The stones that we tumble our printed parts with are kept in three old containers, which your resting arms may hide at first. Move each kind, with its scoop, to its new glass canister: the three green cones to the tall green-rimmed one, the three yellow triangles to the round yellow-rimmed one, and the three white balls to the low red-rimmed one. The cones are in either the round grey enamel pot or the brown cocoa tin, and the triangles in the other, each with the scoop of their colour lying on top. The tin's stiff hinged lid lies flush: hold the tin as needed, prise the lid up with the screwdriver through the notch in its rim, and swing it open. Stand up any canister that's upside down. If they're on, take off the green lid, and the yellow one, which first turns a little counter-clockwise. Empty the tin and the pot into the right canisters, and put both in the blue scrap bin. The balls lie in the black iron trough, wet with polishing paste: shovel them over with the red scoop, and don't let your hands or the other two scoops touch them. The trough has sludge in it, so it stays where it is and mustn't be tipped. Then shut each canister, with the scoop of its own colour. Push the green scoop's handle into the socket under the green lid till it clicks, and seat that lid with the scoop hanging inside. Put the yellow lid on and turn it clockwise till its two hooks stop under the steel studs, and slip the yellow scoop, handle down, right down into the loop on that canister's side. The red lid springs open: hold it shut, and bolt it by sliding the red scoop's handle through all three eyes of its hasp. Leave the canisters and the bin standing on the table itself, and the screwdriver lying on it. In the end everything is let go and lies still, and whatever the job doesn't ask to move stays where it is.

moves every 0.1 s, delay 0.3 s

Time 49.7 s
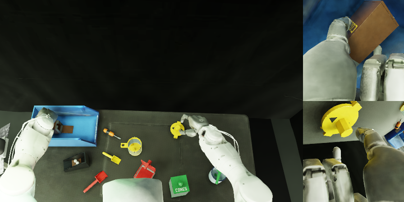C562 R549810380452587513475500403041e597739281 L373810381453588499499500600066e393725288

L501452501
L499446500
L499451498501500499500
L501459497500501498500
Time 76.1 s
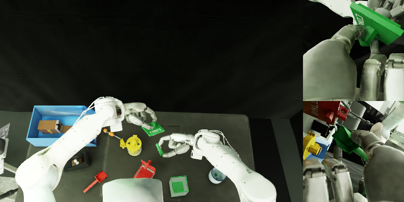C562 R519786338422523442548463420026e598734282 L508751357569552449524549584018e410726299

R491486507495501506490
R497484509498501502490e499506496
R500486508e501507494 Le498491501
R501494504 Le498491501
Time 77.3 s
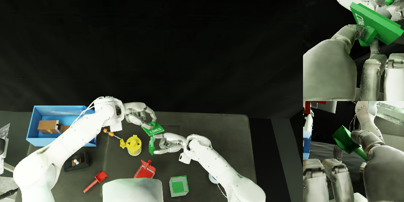C562 R510781340416494446551457426026e593746281 L508751357569552450524549584018e409723299

R500499501498501501490
R500498501497502501490
R501497502497502500490
R501496503495503500490
R500492504496503501490e503506492
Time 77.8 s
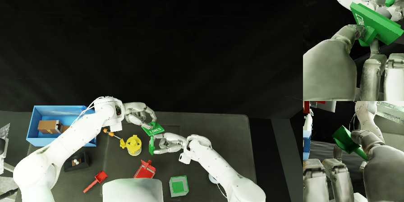C562 R510780340416492447551456426026e594746280 L508750357569552450524549584018e409723299

R501491506498502501490e501507493
R501491506
R500489506
R500491505
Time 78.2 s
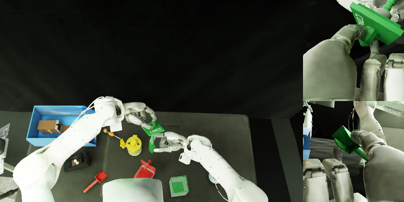C562 R510778341414490450548453426026e595746279 L508750357569552450524549584018e409723299

R501493504
R500496503
R500498502
R500498501
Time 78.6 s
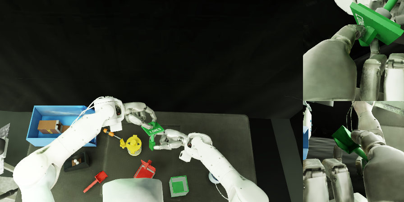C562 R510775343414489450548452427026e595746279 L508750357569552450524549584018e409723299

R500498501
hold
hold
hold
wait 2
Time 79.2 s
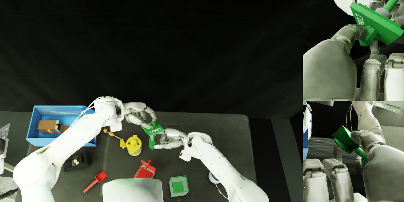C562 R510774344414489450548452427026e595746279 L508750357569552450524549584018e409723299

hold
R500499500
R500497501
R500497501
R500498501
R500498501
R500497501
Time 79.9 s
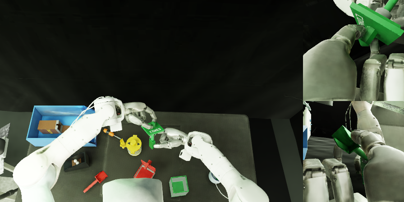C562 R510773344414489451548452427026e595746279 L508750357569552450524549584018e409723299

R500498501e500505496
R501498501e500506496
R500498501
R500497502
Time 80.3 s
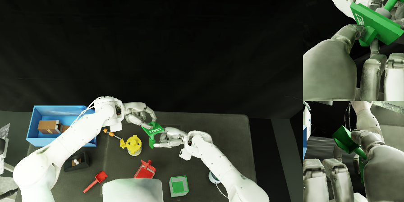C562 R510772345414489451548452427026e595746279 L508750357569552450524549584018e409723299

R500497502
R500497501
R500498501
R500498501
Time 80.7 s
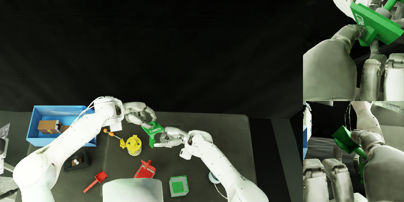C562 R510772345414489450548451427026e595747278 L508750357569552450524549584018e409723299

R500497501
R500498501
R500498501
R500498501
R500500500
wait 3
R500500500500500500514
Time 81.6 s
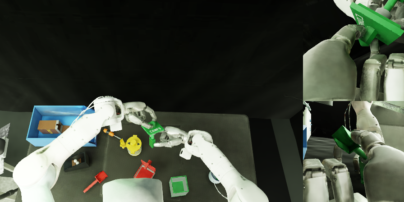C562 R510772345414489451548452427026e595747279 L508750357569552450524548584018e409723299

R500500500500500500514
R500500500500500500508
R500503499
R500503499
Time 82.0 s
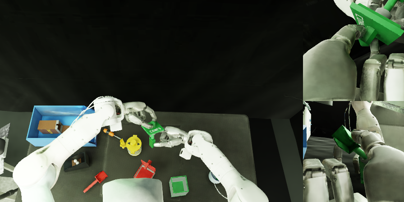C562 R510771345414489451548452427031e595747279 L508750357569552450524549584018e409723299

hold
R508502504 L490500499503501500490
R516502508 L480500499505501500490
R522499507501500498540 L460501498509500499490
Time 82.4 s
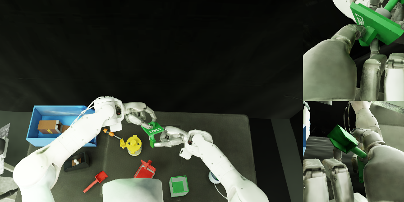C562 R510771345414489451548452426035e595747279 L508750357569552450524549584018e408723299

R525498505503500497540 L445502496514500499490
R526492486510502492536 L438503498515499500490
R524487467515504488521 L437502497515499500490
R531497459519506484509 L436502497515500500490
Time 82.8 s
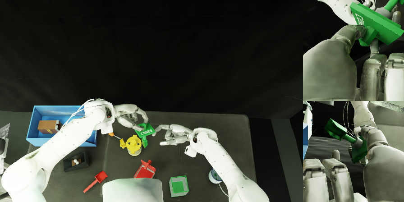C562 R517772348414491450547452426064e597745277 L496751355568558455526539589018e399722293

R534508453521506481500 L436502497515500500490
R533519455520506483500 L441501496513499499490
R531528457519505484500 L446501496512500499490
R528535460517505485500 L462501498509500500490
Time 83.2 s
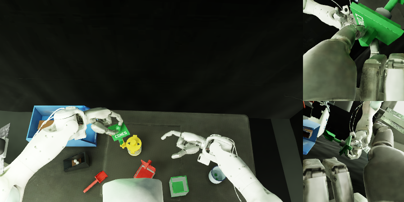C562 R529770334412521457534465413092e611736263 L469752353568567470526517595018e383719277

R526539463516505486500 L477501499505499500490
R521539468514503488500 L490500499
R517538474511503490500 L498500500
R511527483507502494500
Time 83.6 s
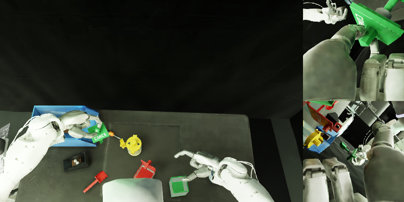C562 R543783316418551475521486403092e619725244 L450752351568571481526501597018e375716265

R507516490504501497500
R503508495
R501502499
hold
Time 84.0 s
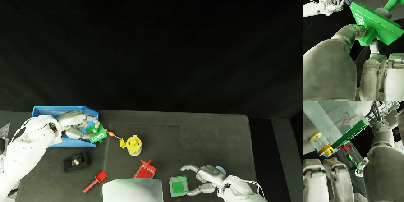C562 R549797307424564487517499401092e620722238 L448752350568571482526500597018e375716264

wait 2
R495504498500501500500
R489508497500503500500
R487510497
R486511497500502501500
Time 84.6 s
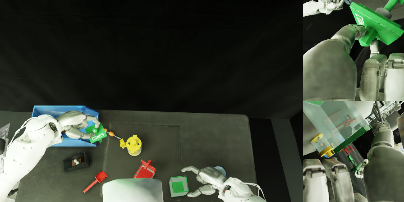C562 R549798306425564488516500401092e620722238 L448752351568571482526500597018e375716264

R488509498
R491507499
R496504500500500500462
R499502500500500500462
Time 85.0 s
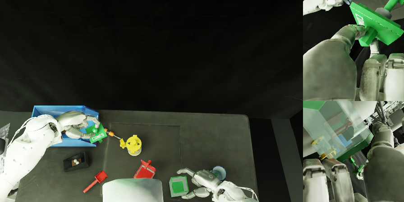C562 R544802305424564490513500401092e620725240 L448752351568571482526500597018e375716264

R500501500500500499487
R500500500500500499489
R501501500500500500489
R501501500500500500489
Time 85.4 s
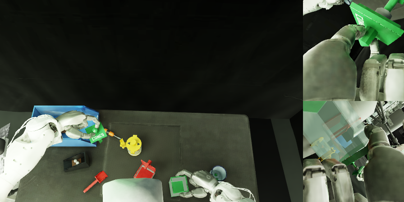C562 R542804305423564490513500401068e619726241 L448752351568571482526500597018e375716264

R500491500
R500482500
R500472503
R499467505500502500490
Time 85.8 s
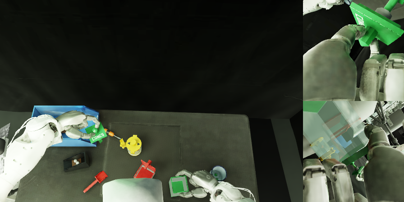C562 R542803304424564490513500401068e619725240 L448752351568571482526500597018e375716264

R494481518500506500490
R489497531500509500490
R482501544500513500490
R479502554501516500490
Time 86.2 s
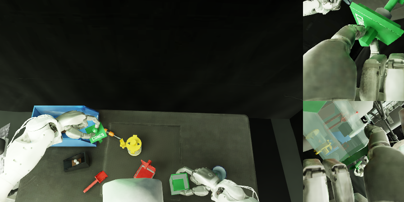C562 R541793307424564492510500400068e620721238 L448752351568571482526500597018e375716264

R477502556501517501490
R477503556501517501490
R477502556501517501490
R476502556500517501490
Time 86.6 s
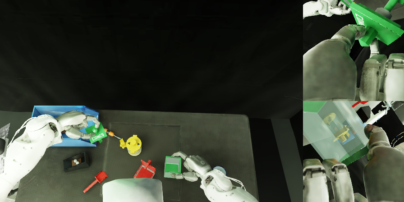C562 R534794327424565509488500401068e617730247 L448752351568571482526500597018e375716264

R477501552500515500490
R479500547501513500490
R486500532501509501490
R490499518501505501490
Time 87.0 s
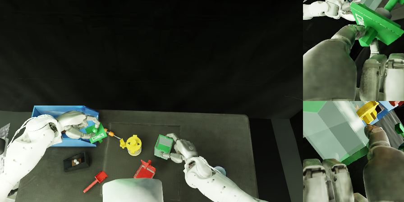C562 R524796351429565528462499407068e608743262 L448752351568571482526500597018e375716264

R496499509501503500490e495499510
R498497503e499496505
R500497502
hold
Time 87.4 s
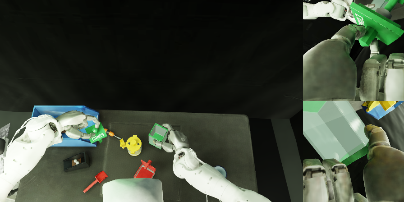C562 R518797363433564537451500413068e600748271 L448752351568571482526500597018e375716264

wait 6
R501505500
R501511500499500501490
R500514499
R500514499
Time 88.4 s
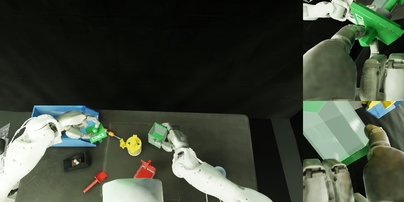C562 R518796363433564538451500413068e600748272 L448752351568571482526500597018e375716264

R499511499
R499508499
R500504500500501500523
R500502500500501500523
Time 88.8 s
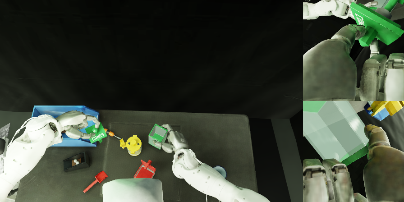C562 R518802363433564537451499413068e599749272 L448752351568571482526500597018e375716264

R500501499500500500513
hold
hold
hold
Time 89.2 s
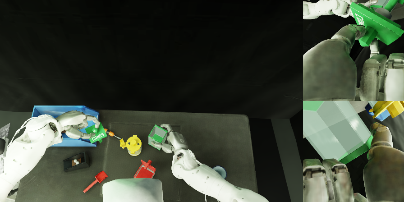C562 R518803363433564538450499413086e598750272 L448752351568571482526500597018e375716264

hold
R506493496
R512485492
R524476486499501500508
R533470480499502501508
R544474473499504502500
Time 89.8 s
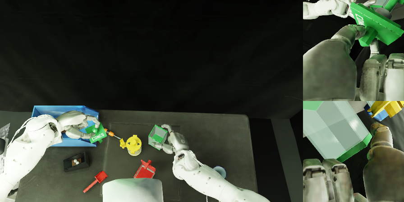C562 R520801362433564538450499413086e601748270 L448752351568571482526500597018e375716264

R550480467499505502500
R553488464499505502500
R553492464499505502500
R553499464499506502500
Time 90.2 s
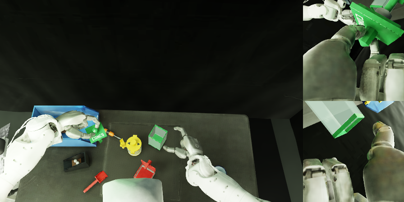C562 R535789352433562540447497415093e612738258 L448752351568571482526500597018e375716264

R553505463499506502500
R552512463499505502500
R552517464499505502500
R550522466499505502500
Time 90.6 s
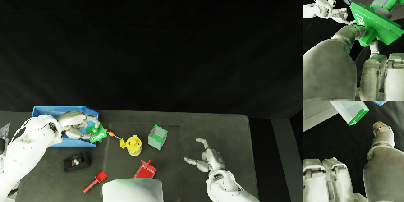C562 R559787337433560544441493420093e620723240 L448752351568571482526500597018e375716264

R548526467499505502500
R542528470499505501500
R538529473499504501500
R525522482
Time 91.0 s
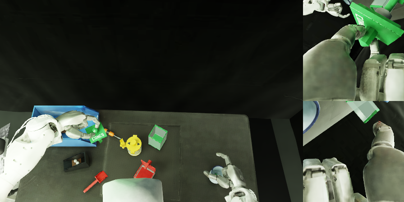C562 R581795322435558548435490424093e621714231 L448752351568571482526500597018e375716264

R513515490499501501500
R505507495
R500501498
hold
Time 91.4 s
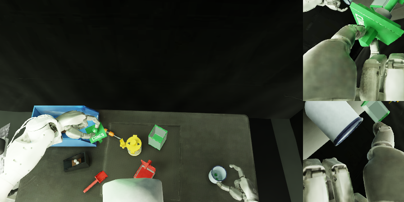C562 R596806313436558551432489428093e621715231 L448752351568571482526500597018e375716264

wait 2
R495505503
R491509505
R489511507
R488512509
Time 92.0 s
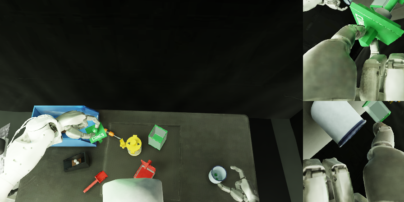C562 R596807313436558551432488428093e621716232 L448752351568571482526500597018e375716264

R490510508
R492507506
R496503504500500500461
R500501502500500500461
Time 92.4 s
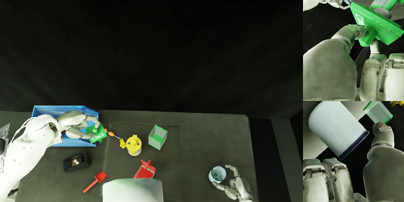C562 R591812315436558551432488428093e620720235 L448752351568571482526500597018e375716264

R501500501500501500485
R500500500500501500485
R500500500500500500485
R500490500
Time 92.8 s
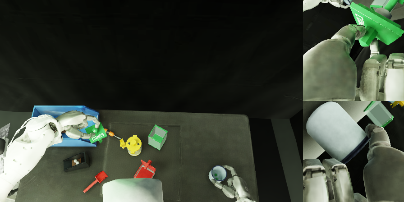C562 R590813317436558551432488428072e620722236 L448752351568571482526500597018e375716264

R500480500
R498473507500497497490
R495469513499494494490
R489473526499488488490
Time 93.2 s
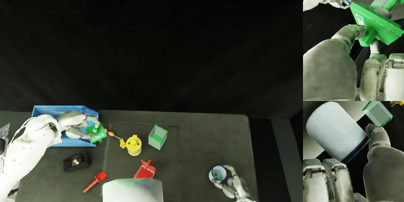C562 R589810317436558550432487428072e620720235 L448752351568571482526500597018e375716264

R483477537498482484490
R479479540498481483490
R478481540498481482490
R476482540498480482490
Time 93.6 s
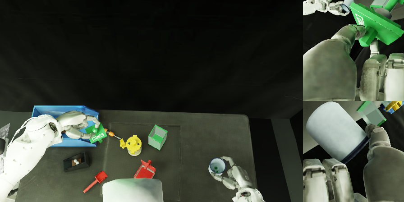C562 R585799325438568540442495418072e621715232 L448752351568571482526500597018e375716264

R475483539498480482490
R472484537498480482490
R469485535499480482490
R467487533498480483490
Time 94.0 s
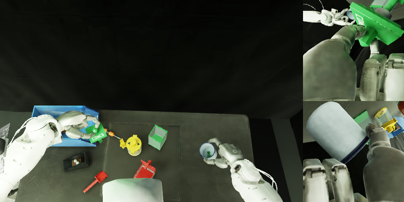C562 R575791342451585520470505405072e620721240 L448752351568571482526500597018e375716264

R465488531498480483490
R463489529498479482490
R461491528498479482490
R459493527498480483490
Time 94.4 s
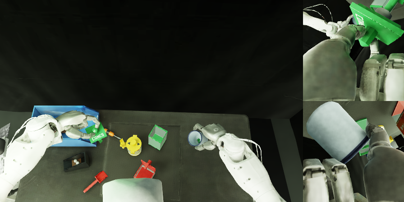C562 R562786356473596505502506400072e614729258 L448752351568571482526500597018e375716264

R458494525498480483490
R459496522498480483490
R460497520498481483490
R470498515498486488490e467475532
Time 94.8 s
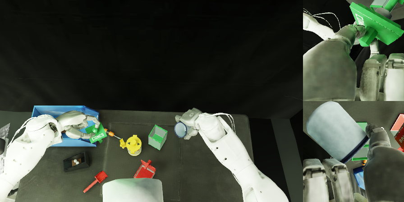C562 R545783367501600498534498406072e602730280 L448752351568571482526500597018e375716264

R480499509499491493490e477476520
R492499505500496497490
R497499501
hold
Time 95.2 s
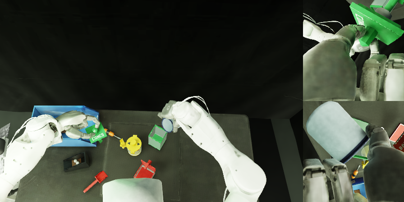C562 R531783374523597498553486417072e586723295 L448752351568571482526500597018e375716264

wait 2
R497499499504498496490
R495499498507497493490
R493499498510495489490
R491499498514494485490e497482503
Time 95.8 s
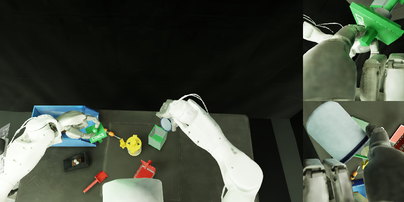C562 R530783374526597500555485418072e584720297 L448752351568571482526500597018e375716264

R489499497515493484490e494478505
R489497497514493484490
R490498496514494485490
R491498495514494487490
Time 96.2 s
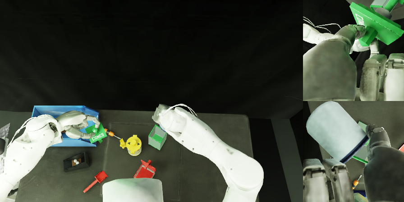C562 R526783373542589520560490420072e584716297 L448752351568571482526500597018e375716264

R492498495513494488490e489482505
R493498495512494488490e485478506
R493497495513494489490
R493499495513494490490
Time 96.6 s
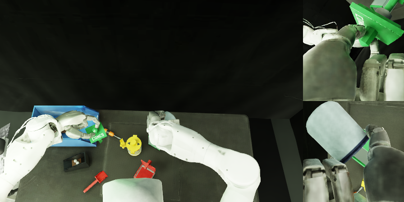C562 R522782371556571542565494425072e581713299 L448752351568571482526500597018e375716264

R494500494511495491490e486491505
R495501494511495492490e484488506
R495499496512495491490
R496500494512495491490
